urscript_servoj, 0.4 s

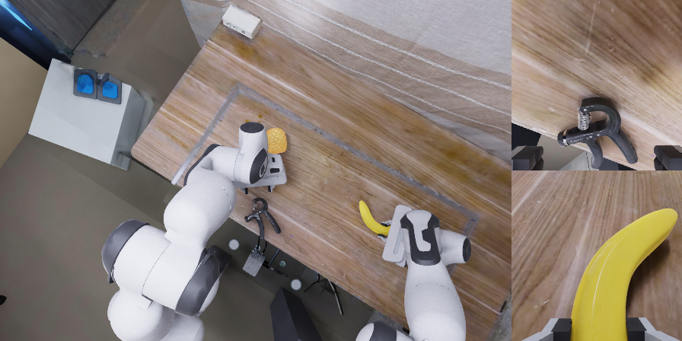R joints 7 37 -14 -113 50 126 -100, 555 -252 33, -11 50 -86, 98 19 -1, 31. L joints 6 22 -4 -127 -19 118 24, 444 212 93, -45 -33 -83, 59 -80 0, 72. Camera 356 156 1181, 13 9 -99, 51 -86 -1
servoj([0.1212, 0.6533, -0.2498, -1.9746, 0.8671, 2.2036, -1.7462]) # right
rq_move(155) # right
servoj([0.1056, 0.3809, -0.0743, -2.2119, -0.3401, 2.0619, 0.4218]) # left
rq_move(20) # left

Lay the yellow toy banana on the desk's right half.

servoj([0.1190, 0.6646, -0.2440, -1.9662, 0.8742, 2.2150, -1.7576]) # right
rq_move(255) # right
rq_move(0) # left
